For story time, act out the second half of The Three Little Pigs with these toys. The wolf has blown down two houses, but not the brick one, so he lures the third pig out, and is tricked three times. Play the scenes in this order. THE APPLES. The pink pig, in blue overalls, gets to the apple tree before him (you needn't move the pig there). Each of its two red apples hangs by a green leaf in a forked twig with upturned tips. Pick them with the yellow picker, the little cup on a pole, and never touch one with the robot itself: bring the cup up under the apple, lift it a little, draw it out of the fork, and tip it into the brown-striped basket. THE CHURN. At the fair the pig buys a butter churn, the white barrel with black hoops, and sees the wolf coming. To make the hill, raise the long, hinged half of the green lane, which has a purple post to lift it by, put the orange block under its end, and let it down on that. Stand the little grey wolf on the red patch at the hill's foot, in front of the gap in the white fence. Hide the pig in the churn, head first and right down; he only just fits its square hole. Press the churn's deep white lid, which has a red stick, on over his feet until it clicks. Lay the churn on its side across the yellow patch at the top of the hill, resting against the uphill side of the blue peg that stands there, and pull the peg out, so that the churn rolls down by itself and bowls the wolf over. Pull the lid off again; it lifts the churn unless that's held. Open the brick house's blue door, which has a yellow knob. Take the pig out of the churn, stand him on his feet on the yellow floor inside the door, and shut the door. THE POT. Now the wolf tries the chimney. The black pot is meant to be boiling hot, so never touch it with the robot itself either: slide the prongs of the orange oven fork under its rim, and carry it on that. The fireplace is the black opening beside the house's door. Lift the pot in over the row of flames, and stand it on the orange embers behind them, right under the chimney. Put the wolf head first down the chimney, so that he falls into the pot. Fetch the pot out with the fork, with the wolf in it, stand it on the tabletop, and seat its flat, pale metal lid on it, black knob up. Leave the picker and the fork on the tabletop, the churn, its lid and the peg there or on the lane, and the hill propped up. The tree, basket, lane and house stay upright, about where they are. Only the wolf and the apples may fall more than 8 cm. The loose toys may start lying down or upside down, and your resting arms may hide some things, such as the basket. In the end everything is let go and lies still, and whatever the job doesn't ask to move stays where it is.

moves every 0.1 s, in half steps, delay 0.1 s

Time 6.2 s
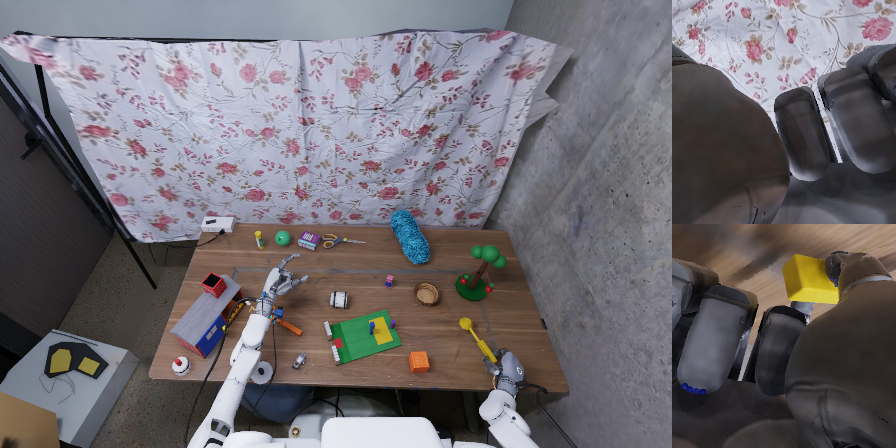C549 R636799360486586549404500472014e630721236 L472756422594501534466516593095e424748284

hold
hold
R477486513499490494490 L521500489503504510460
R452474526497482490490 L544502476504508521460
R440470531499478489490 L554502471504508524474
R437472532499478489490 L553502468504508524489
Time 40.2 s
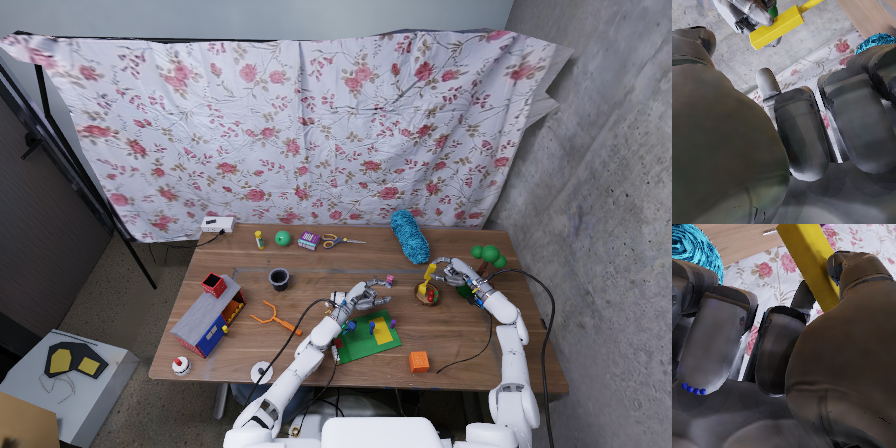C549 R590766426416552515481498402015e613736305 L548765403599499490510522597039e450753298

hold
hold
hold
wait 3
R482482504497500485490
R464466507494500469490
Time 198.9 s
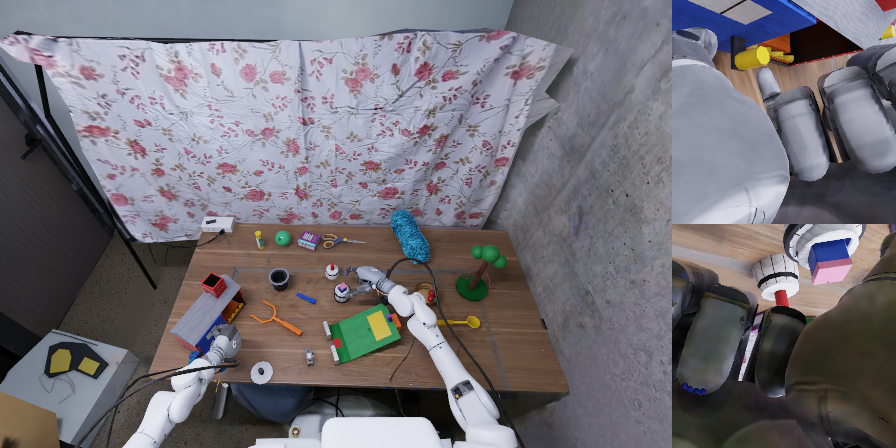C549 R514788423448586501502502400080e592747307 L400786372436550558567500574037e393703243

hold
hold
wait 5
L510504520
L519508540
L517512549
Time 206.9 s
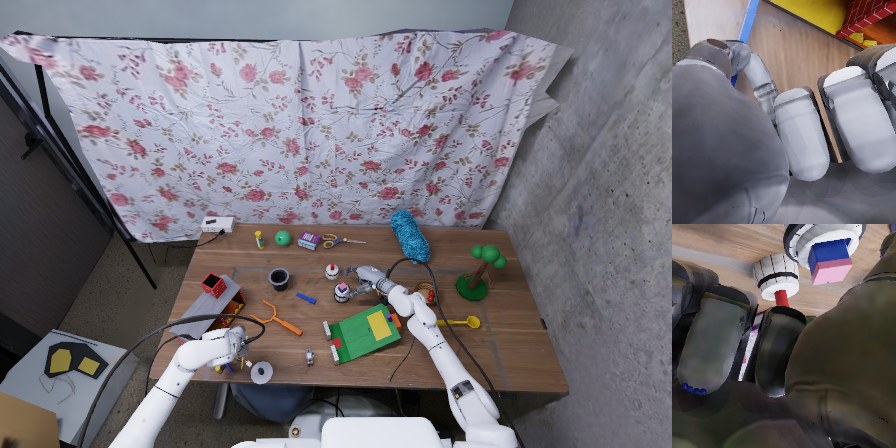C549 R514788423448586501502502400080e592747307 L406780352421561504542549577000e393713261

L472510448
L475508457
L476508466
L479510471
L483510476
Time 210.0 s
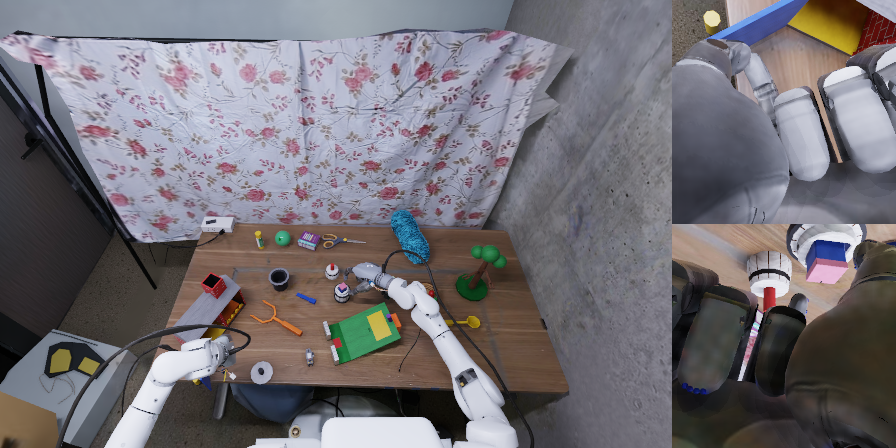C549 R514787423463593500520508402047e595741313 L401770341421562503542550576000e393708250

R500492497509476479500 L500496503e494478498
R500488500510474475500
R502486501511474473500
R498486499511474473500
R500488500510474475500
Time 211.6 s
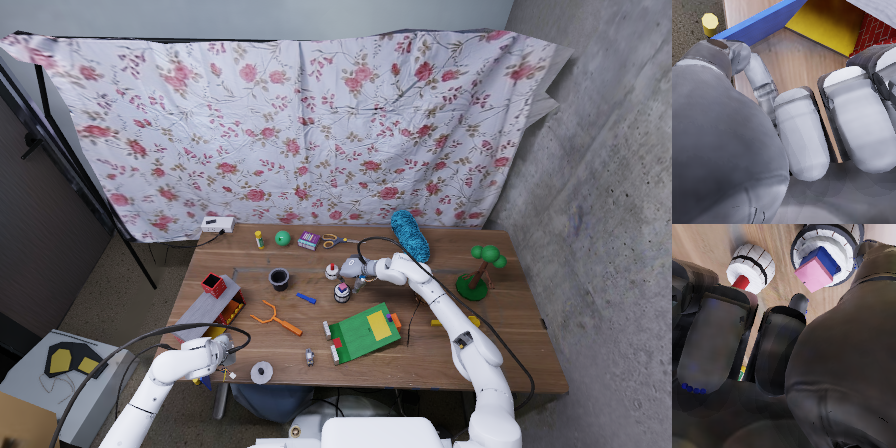C549 R515782421509599509565501424047e593724331 L401769341421561503542550576000e392704250

hold
R483512509500504500500
R467522520499508502500
R464528520499508502500
R474530520500508500500
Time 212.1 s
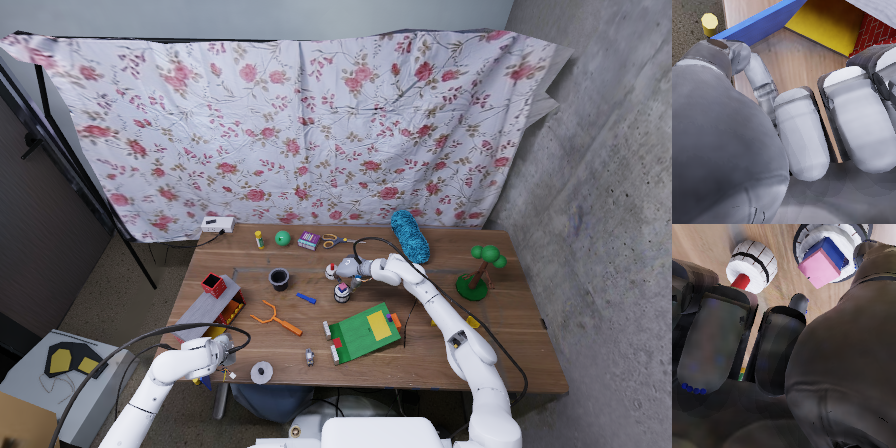C549 R511785423509599509563501422047e589724332 L401769341421561503542550576000e392703250

R489530511
R496528505
R502528504
R502528501
R501516498498500499460
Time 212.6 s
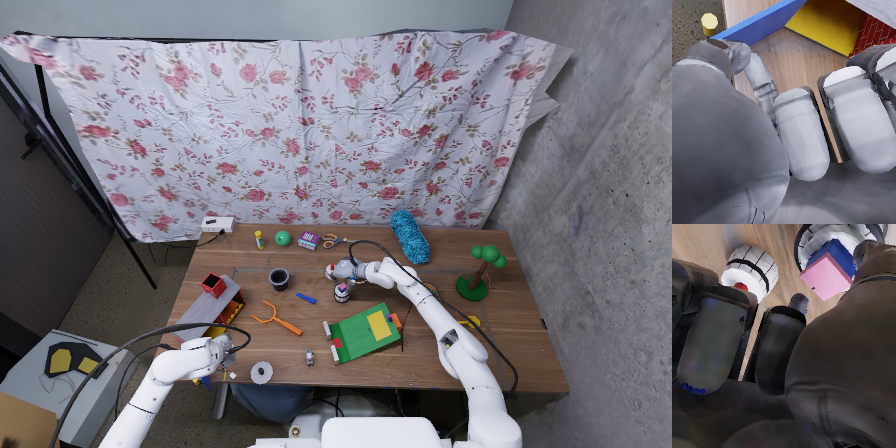C549 R508793426509599509560501420047e584724333 L401769341421561503542550576000e392703250

R501506498498500499460
R500500500500500500482
R499498502500500500483
R499500502500500500483
R500500500500500500483
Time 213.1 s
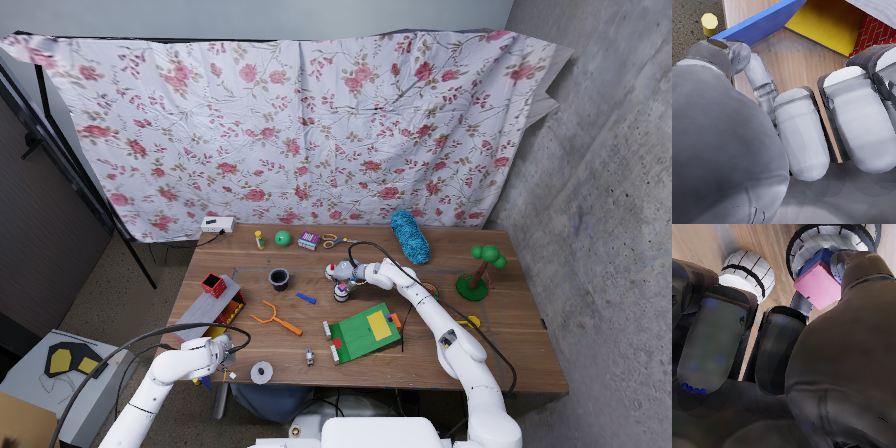C549 R508794426510599508560500420019e584724333 L401769341421561503542550576000e392703250

R502490501502498497490
R502482501503496492490
R502472501502498494490
R500464503502498497490
R502458504
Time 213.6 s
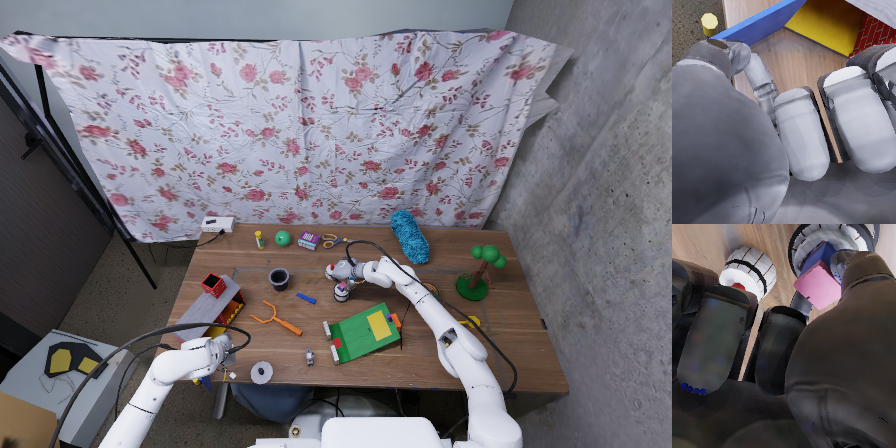C549 R508790425514599510562499421019e584723334 L401769341421561503542550576000e392703250

R502454504
R501448506
R501444506
R501462506
R501482506
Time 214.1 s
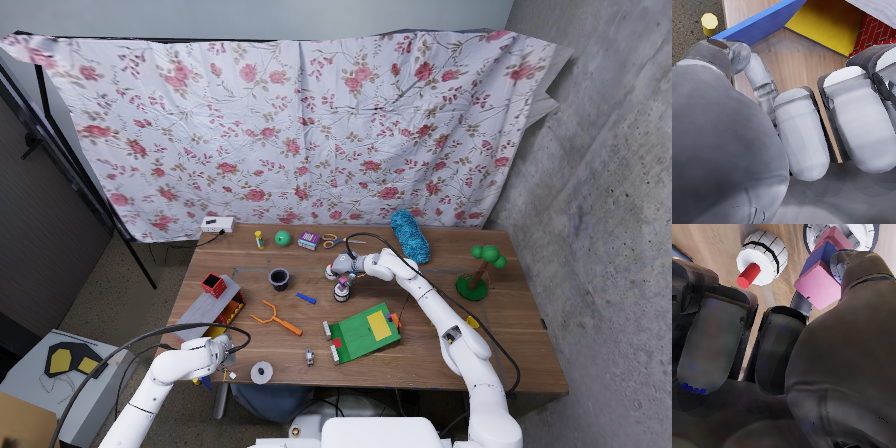C549 R508780425514598510562499422019e586722335 L401769341421561503542550576000e392703250

R503496502
hold
hold
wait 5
R488490496491508511490 L520500516511498489540
R476480491483516522490 L542502533525496479540
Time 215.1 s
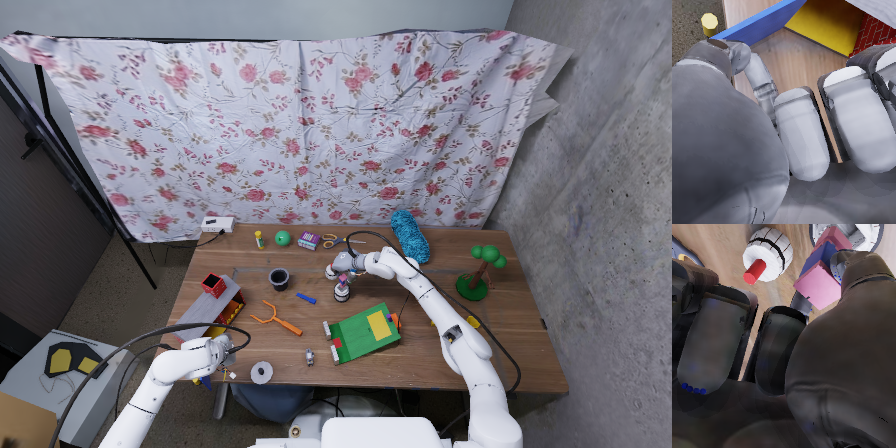C549 R508778426512599509561499421019e586722335 L402769342422562504543548577008e392705250

R472478491479518527490 L550502540528494474534
R472480491479516527490 L553502539527494473515
R473480492479518527490 L550500540528494474506
R472480491477518525490 L551502538528494474500
R470484489477516525490 L554504538527494473500
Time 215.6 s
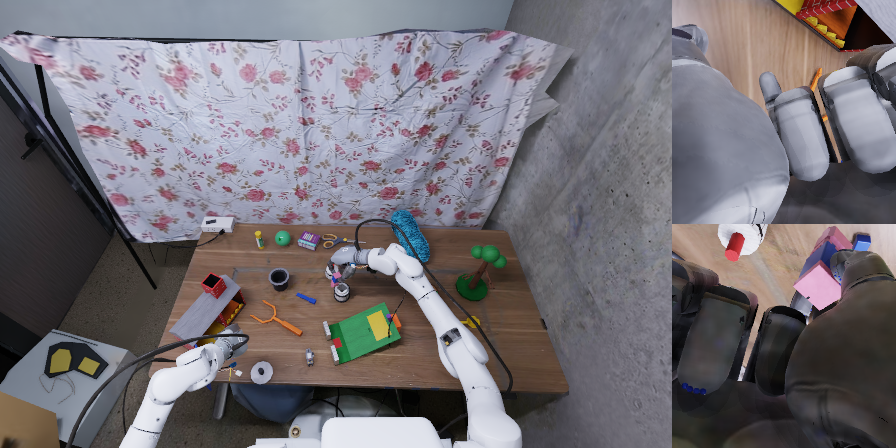C549 R501771423487598488547496412019e584725333 L414769353438576520546515588048e399717241

R470484489479516527490 L555502541527494473500
R473490489479518527490 L555502541528494474500
R471492488479518527490 L556504539528494474500
R470494486479516527490 L557504537527494473500
R470494486479516527490 L557504537527496473500
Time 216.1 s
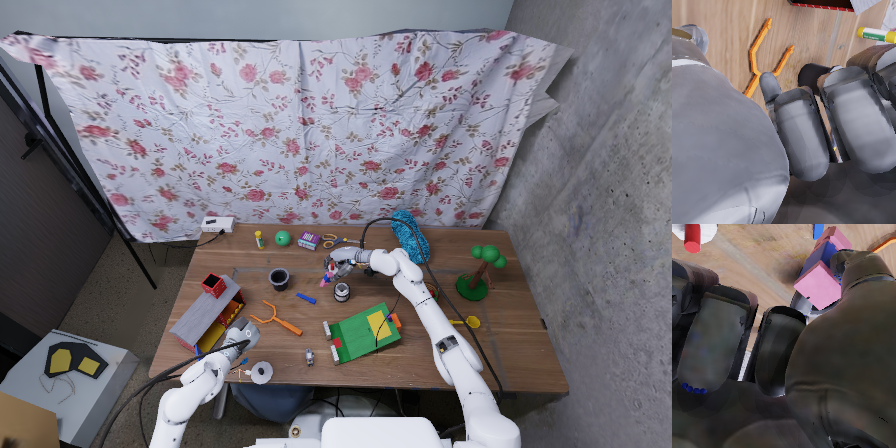C549 R494767421462589475535489407019e581730329 L427769364454581537541483590048e411730234

R470494489477518525490 L557504537527496473500
R469494488477518525490 L557506537526494470500
R470496486479516527490 L556506539526494470500
R470498486478516528490 L556508539525494471500
R471500488478518528490 L556508539527494473500
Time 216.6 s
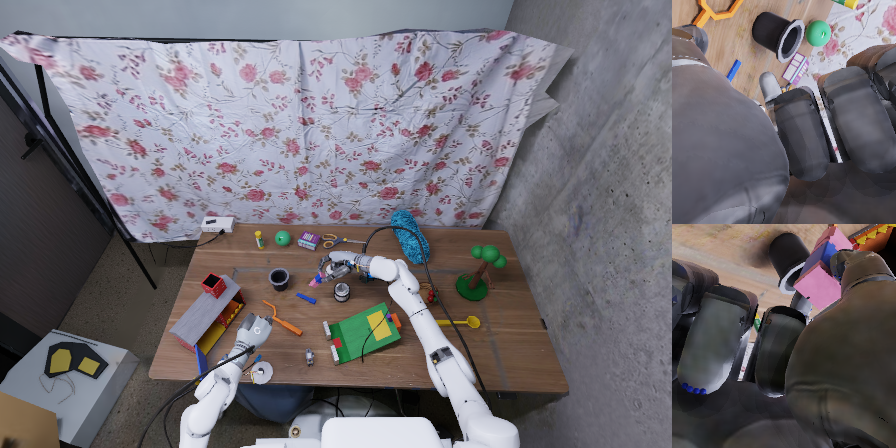C549 R488765419440573467525478406019e577736324 L439769373469578554531455584048e424740230

R470500486479518527490 L557508540527494473500e553532504
R470502486479516527490 L557508540525494471500e553532511
R470502486479516527490 L557508540525496471500
R471504488477518525490 L557508540525496471500
R470506486476518527490 L556508542527494473500
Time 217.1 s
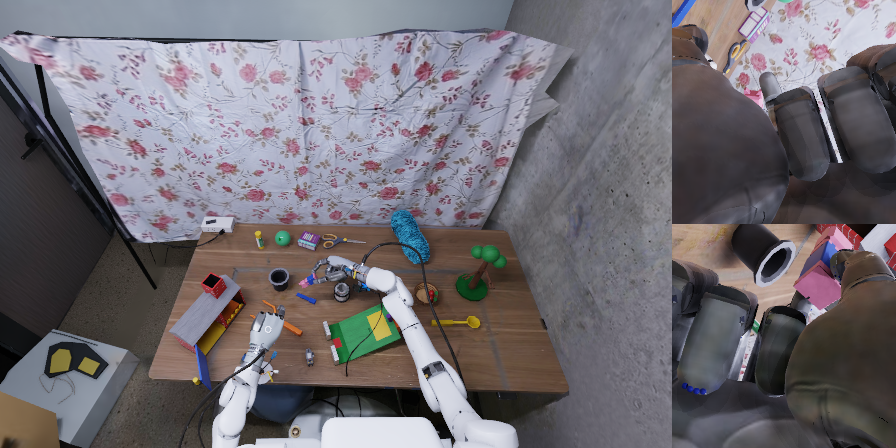C549 R480765417419548467517464408019e571744316 L453770384484567573512428568048e438749233

R480506490486510517490 L537508527516496482500
R485508490489508514490 L533508523512498484500
R484504495488510516490 L530500526515496484500
R480510490486510517490 L535506527515496484500
R488506493491506511490 L524504519509498489500
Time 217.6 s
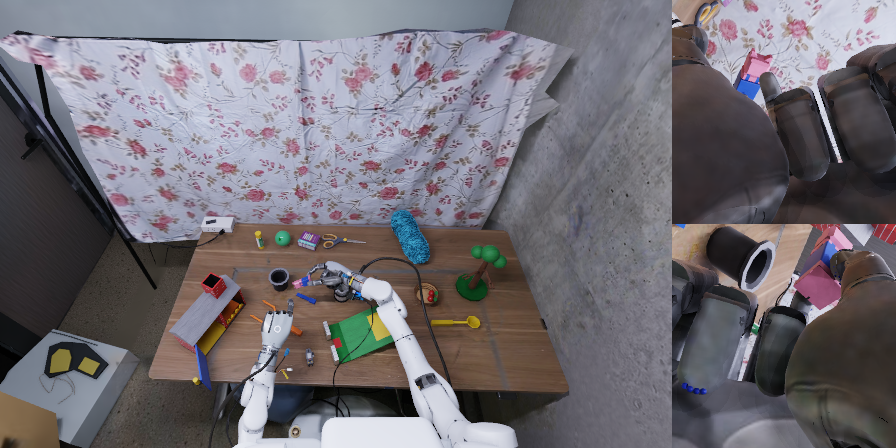C549 R475766415410530470514456412019e566747310 L461771390490556582499417556048e448754238

R486510492489508511490 L511504509
R482508494486512517490 L503498505
R479510488486510517490
R488510493491506508490e497506488
R491508495491506508490e499504492
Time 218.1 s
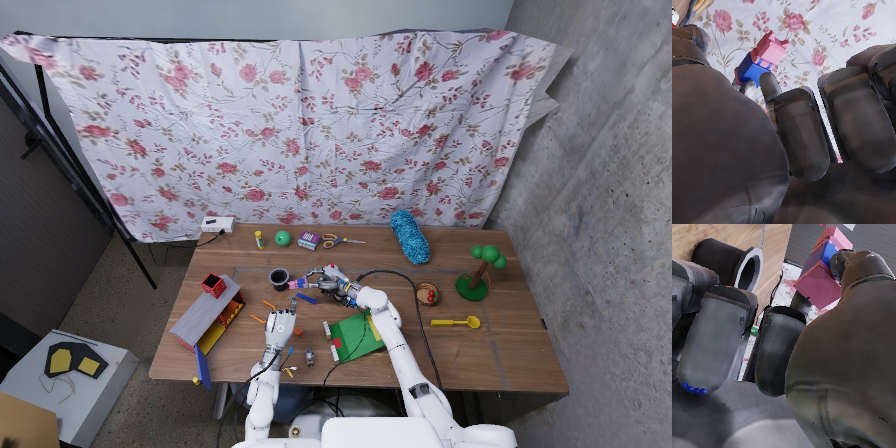C549 R472767414405518474513449415019e562750305 L462771391491556583497417556048e451755239

R486508492493506509490
R480508490490506513490
R482508491490508513490
R489506494493506509490
R494504495496502505490
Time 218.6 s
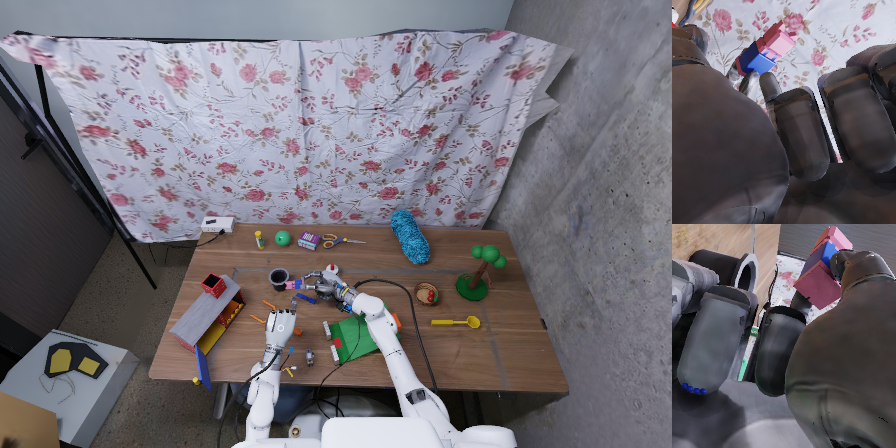C549 R469768413402508479513444418019e560751303 L462771392491556583497417556048e451755240

Re509500502
Re509500502
R497502498
R495498496
hold
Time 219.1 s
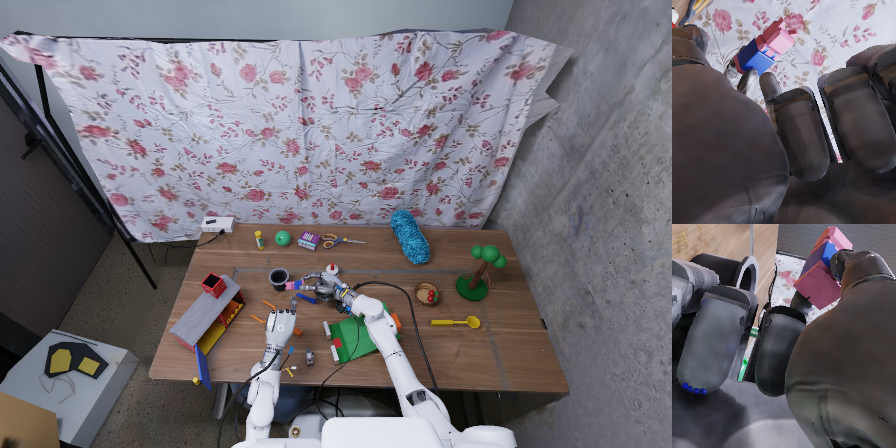C549 R469769413402506480513444418019e560751302 L462771392491556583497417556048e451755240

hold
hold
hold
hold
hold
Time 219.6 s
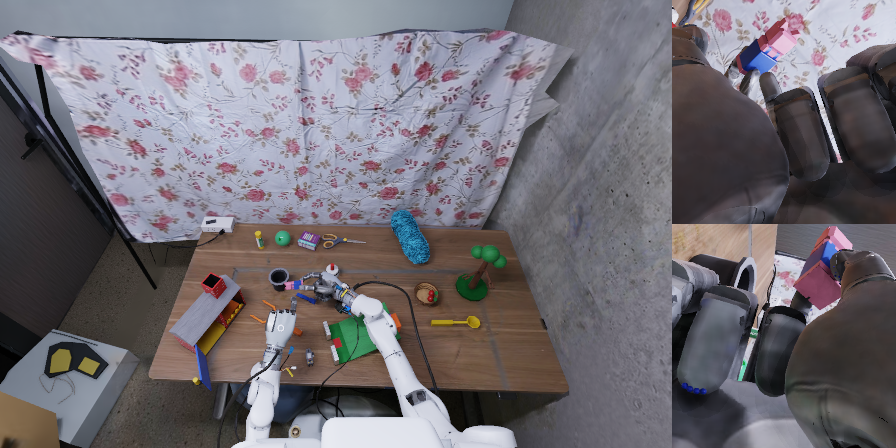C549 R469769413402506480513444418019e560751302 L462771392491556583497417556048e451755241

L502490520
L505480542
L506468553
L506468553501500498500
L505480532
L505486529
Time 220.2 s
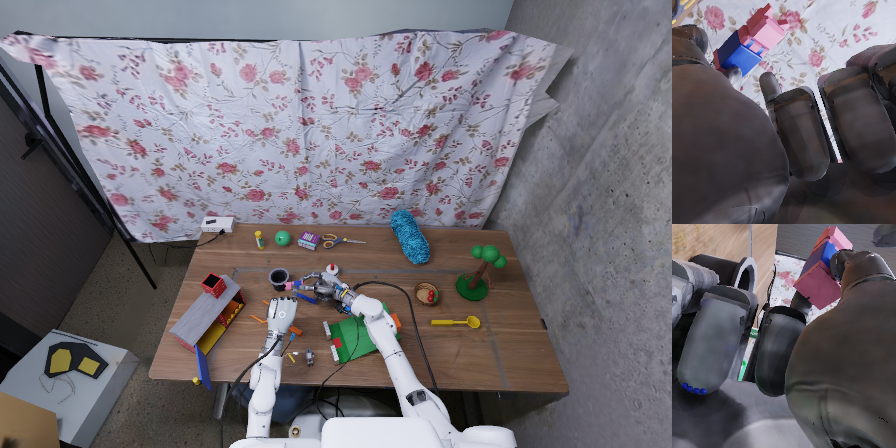C549 R469769413402506480513444418019e560751302 L463766401491556582496417556048e451757248

L505494532
L504490531
L503498525
L500506520
L499508517
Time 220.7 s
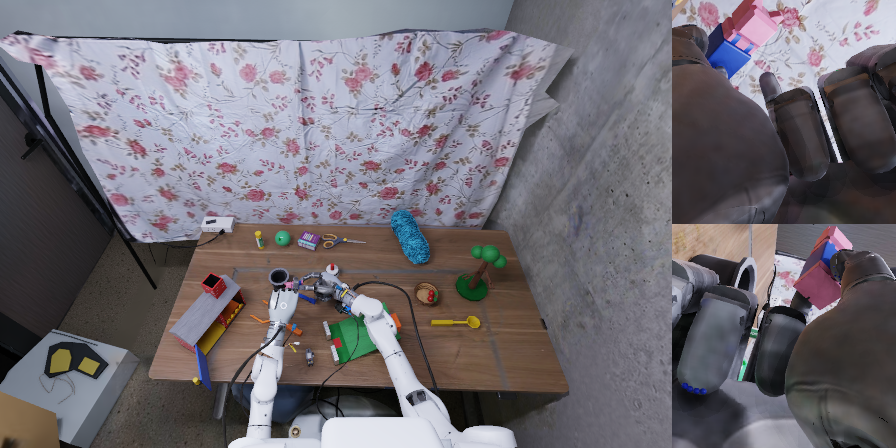C549 R469769413402506480513444418019e560751302 L463766409491556582495417556048e451759255

L500504510
L501504508
L501506511
L500506513
L500506513
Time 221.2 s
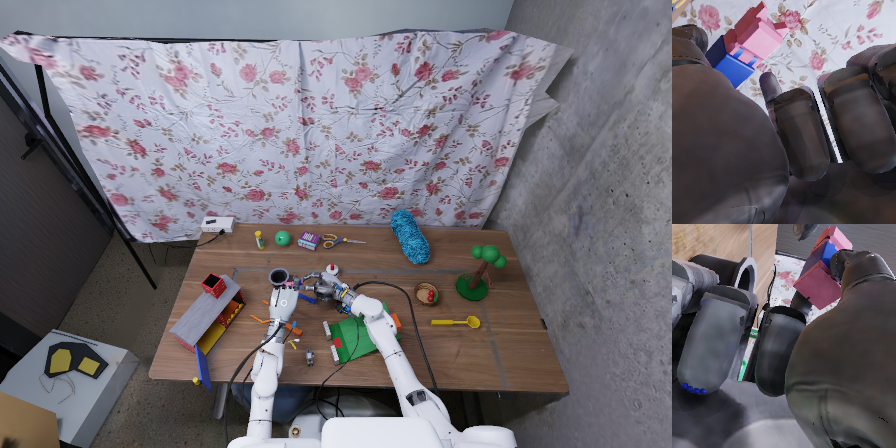C549 R469769413402506480513444418019e560751302 L463767411492556582496417556048e451759258

L499504507500500500460
L500502503498500499460
L500500500500500500478
L500498500500500500480
L500498500500500500480
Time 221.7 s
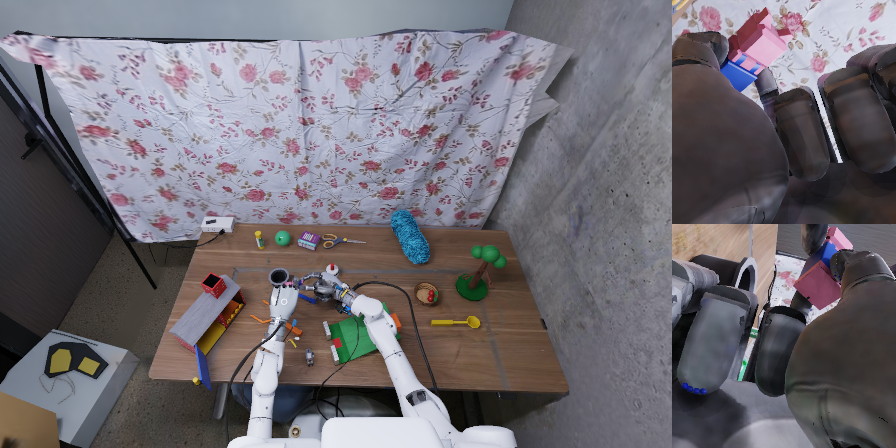C549 R469769413402506480513444418019e560751302 L463768412492557582495418556023e451759259

L500498500500500500480
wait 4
R500502500500500500531
R501502498498500499531
R519500502498500499522
R531500506500500500505
R537500511
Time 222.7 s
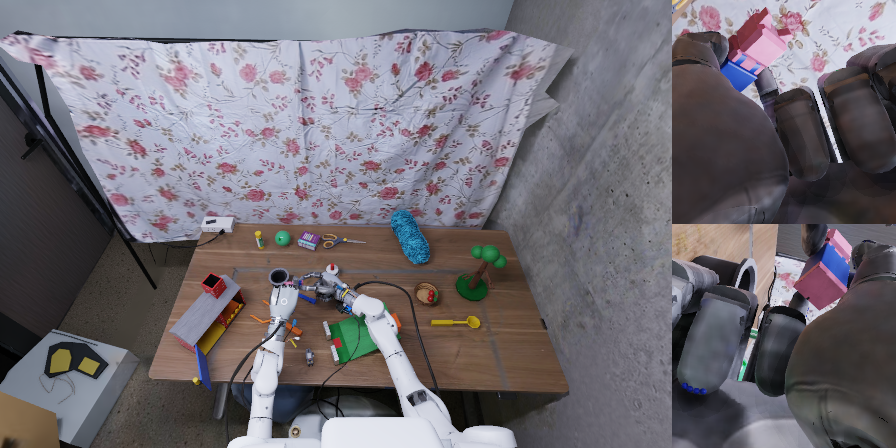C549 R471768412402507479514444419045e561751302 L463768412492557582495418556023e451759259

R524500509
R521498506
R519496505e519500505
R522498507e519500505
R516502505
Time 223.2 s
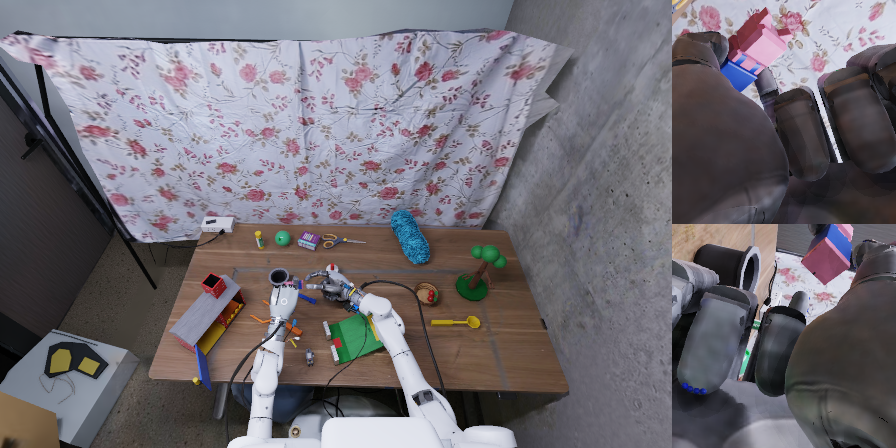C549 R476768414402506480513444418045e565752302 L463768412492557582495418556023e451759259

R513496506
R518496506
R518496506
R511498506
R505500504
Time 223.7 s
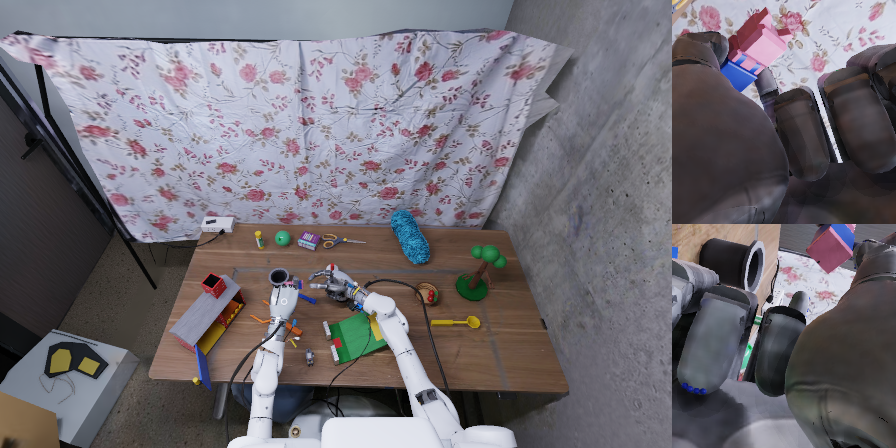C549 R479768414402507479513444418045e567752303 L463768412492557582495418556023e451759259

R503500502
R503498502
R503498502
R503500502
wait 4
R529492502 L483508486497498513490
R558484505 L464516474493496525490
R559484506 L464516474494496523490
R559486503 L464514474494496523490
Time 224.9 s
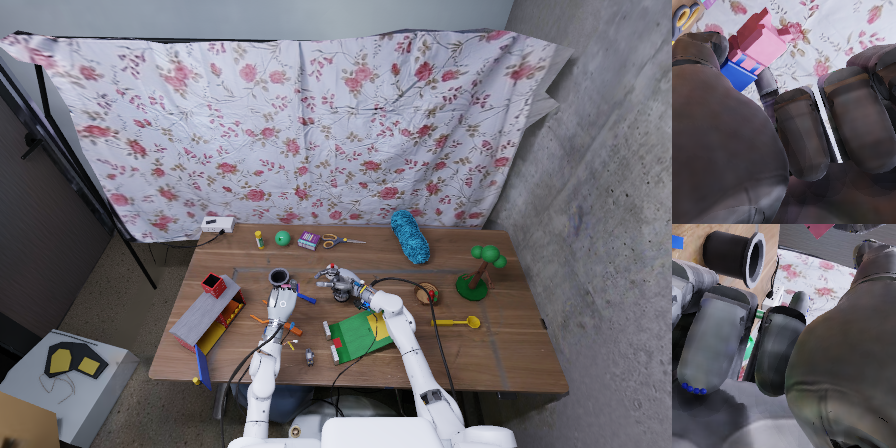C549 R488766415402506480513444418045e571752302 L458770409483558580504419559023e448758255

R562484498 L461516469493494528490
R559486503 L464512474494494523490
R530494504 L462516470492494527490
R506500499 L453520466490494535490
L447522461489494537490
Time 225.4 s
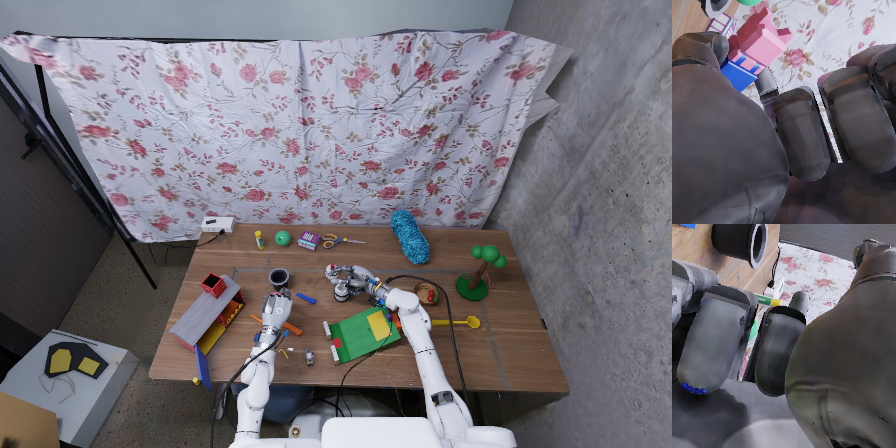C549 R498763416402506480513444418045e576753301 L450774403467557575518426564023e443756249

L448522459490492535490
L448522459492492537490
L450524460489494537490e465476467
L448522459489494537490e462476470
L450520460490494538490
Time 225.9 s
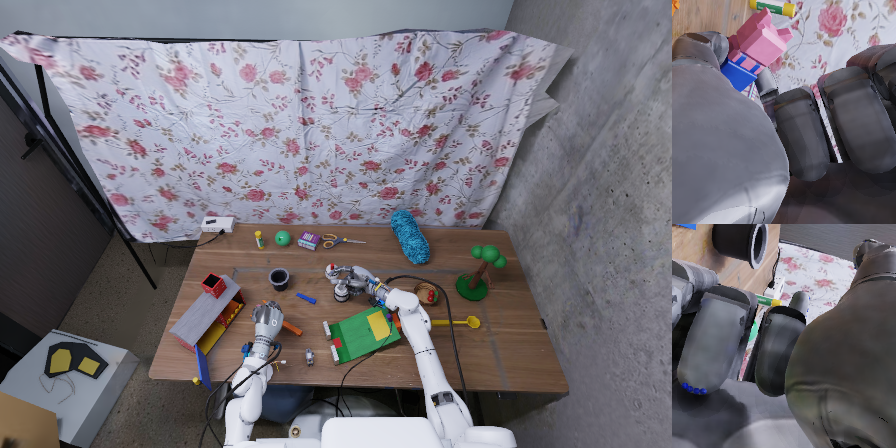C549 R498763416402506480513444418045e576753301 L436780393444549567536442573023e436752241

L451524459489494537490
L450524460490492535490
L450522460492492537490
L451524462489494537490
L453528460487494536490
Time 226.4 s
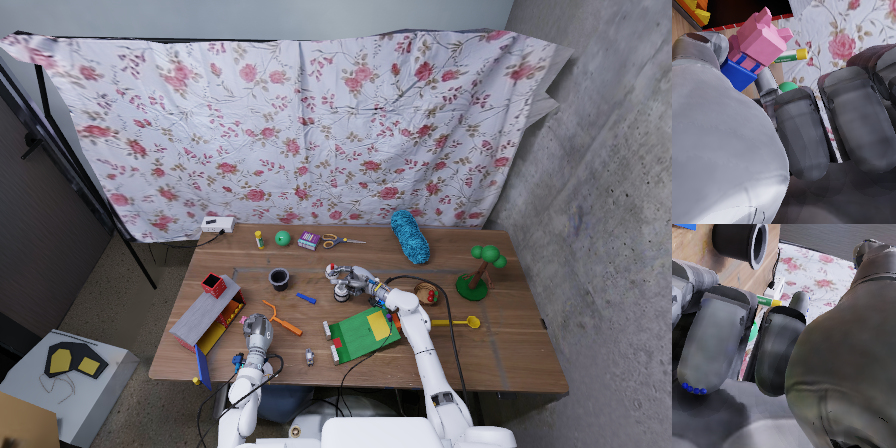C549 R498763415402506480513444418045e576753301 L422785384425531559547462580023e431747235

L450528460489494537490
L451530459489494537490
L451530459487492536490
L453528466490494533490e464478500
L460526473492496527490e458476508
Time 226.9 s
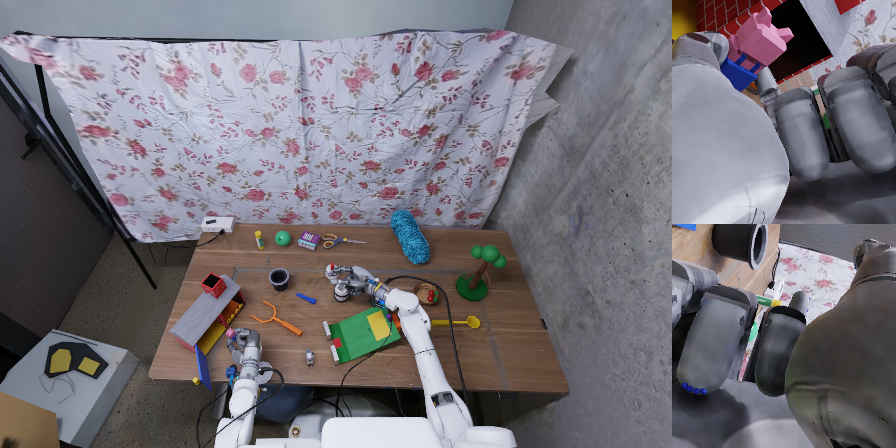C549 R498763415402506480513444418045e576753301 L407791373414508550549489586023e427743232

L468522480493498522490
L484514488496498512490
L486512499
L484510508e468486521
L481508511e462484526
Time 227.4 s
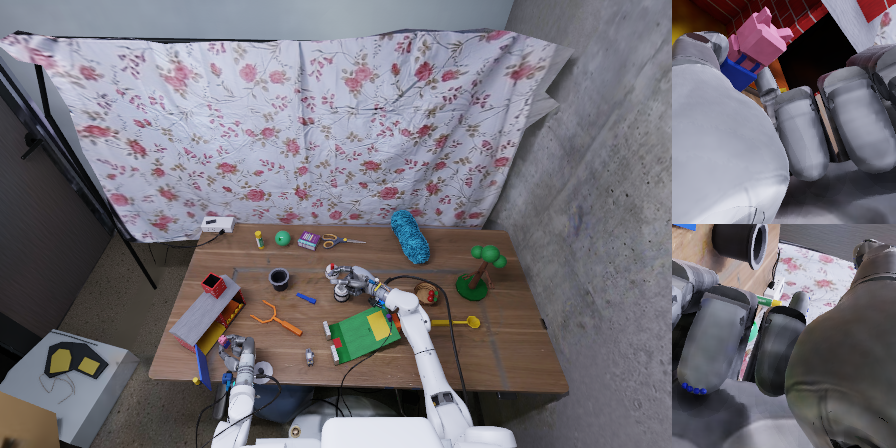C549 R498763415402506480513444418045e576753301 L402795371412502548548496588023e422741233

L487504510
L489508507499502502490
L489508507
L488504509
L488504509e481492518
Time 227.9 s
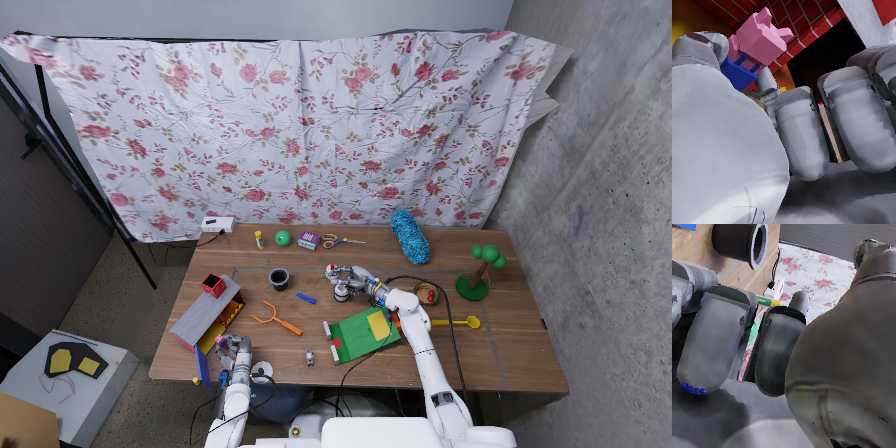C549 R498763415402506480513444418045e576753301 L398797372413501549549497587023e417739237

L492500507e479490517
L499500504
hold
hold
hold
